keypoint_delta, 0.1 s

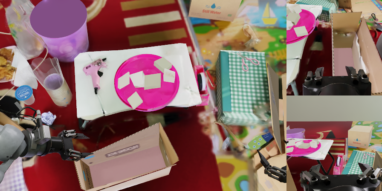R 408 875 264, -32 31 89, 94 1 34, 96. L -189 953 289, 60 77 21, 31 1 -95, 57. Camera 1246, 0 89 45, 100 0 0

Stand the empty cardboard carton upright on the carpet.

done
